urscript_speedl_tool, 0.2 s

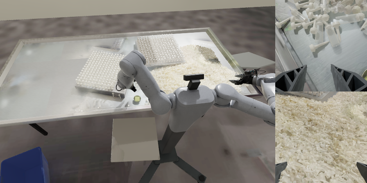R 801 900 817, -48 59 65, 80 -1 59, 82. L -43 1007 802, 17 84 51, 69 27 -67, 29. Camera 1103, 1 80 60, 100 -1 0

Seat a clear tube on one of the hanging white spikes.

speedl(in_tool([0.000, 0.000, 0.000, 0.00, 0.00, 0.00]), a=5) # right
rq_move(1) # right
speedl(in_tool([0.061, 0.061, 0.025, -0.17, -0.37, 0.56]), a=5) # left
rq_move(162) # left
